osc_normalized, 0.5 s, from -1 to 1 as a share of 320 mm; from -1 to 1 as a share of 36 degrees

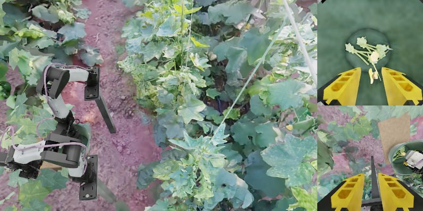R -224 -226 796, -7 1 -100, 26 97 -1, 29. L -129 -9 599, -10 -11 -99, -76 65 1, 45. Camera 324 -575 2046, 2 45 -89, 100 -8 -2

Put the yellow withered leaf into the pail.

[0.000, 0.000, 0.000, 0.000, 0.000, 0.000, 0.37, -0.002, 0.001, 0.221, -0.001, 0.000, 0.000, 0.04]
